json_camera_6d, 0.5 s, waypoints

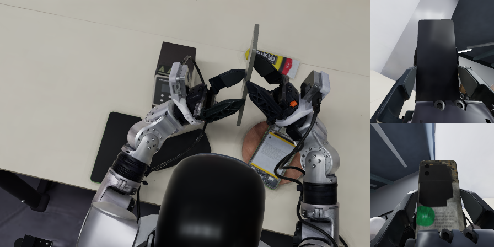R 113 -86 765, -65 -61 -45, 16 -69 71, 74. L 95 -62 793, 78 -32 -53, -19 69 -70, 74. Camera 955, 0 -37 -93
{"right": {"position": [0.113, -0.086, 0.765], "rotation": [0.741, -0.390, -0.547, 0.159, -0.688, 0.707], "gripper": 0.074}, "left": {"position": [0.095, -0.062, 0.793], "rotation": [-0.593, -0.645, -0.481, -0.186, 0.692, -0.698], "gripper": 0.074}}

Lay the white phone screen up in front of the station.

{"right": {"position": [0.119, -0.084, 0.764], "rotation": [0.740, -0.390, -0.548, 0.164, -0.685, 0.710], "gripper": 0.083}, "left": {"position": [0.090, -0.063, 0.793], "rotation": [-0.591, -0.645, -0.484, -0.181, 0.691, -0.700], "gripper": 0.034}}
